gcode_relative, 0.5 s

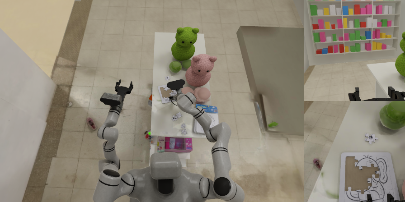R 528 -64 48, 46 10 -88, 29 -96 5, 33. L 527 234 211, 96 -12 -26, -13 -99 -2, 62. Camera 23 60 1119, 40 2 -92, 4 -100 0

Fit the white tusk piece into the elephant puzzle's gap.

T1 G91 G1 X-12.8 Y-4.3 Z1.6 A0.0 B0.0 C0.0 S32.6
